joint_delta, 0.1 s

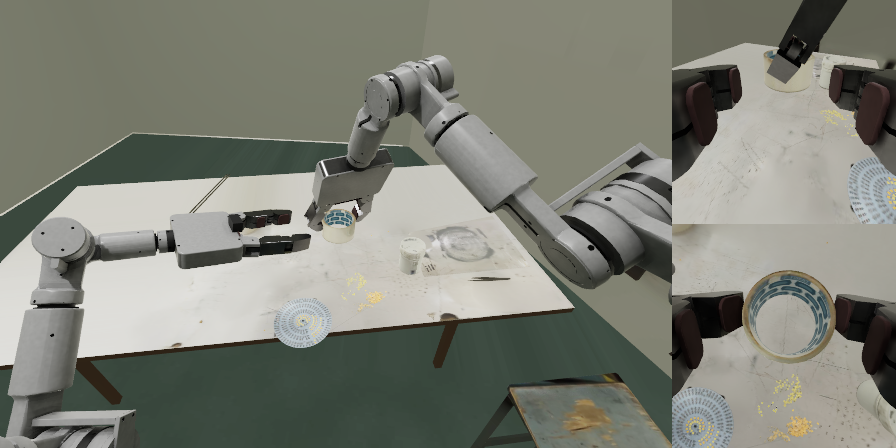R joints -10 103 56 -39 27 86 13, 755 7 125, 47 16 -87, 32 -95 0, 84. L joints -114 -94 89 -103 -57 79 46, 697 107 147, 47 -84 -26, -88 -48 -1, 102. Torso joints 169. Base. Camera 59 2 660, 79 0 -62, 0 -100 -1

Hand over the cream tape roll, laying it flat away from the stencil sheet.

R500500500500500500500492 L499491505514510487506500 B500500501
